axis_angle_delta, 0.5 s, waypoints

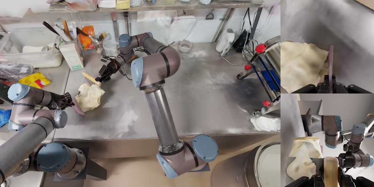R 442 194 149, -75 66 -3, -3 2 100, 28. L 308 348 108, 27 -34 -90, -56 71 -43, 7. Camera -143 -31 923, 53 -3 -85, -6 -100 0

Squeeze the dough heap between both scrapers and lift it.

right position: -0.3 1.0 -0.2; rotation: -0.23 0.96 -0.13 0.2; gripper: 0.0
left position: -0.4 0.9 0.1; rotation: -0.68 -0.62 -0.39 0.2; gripper: 0.0
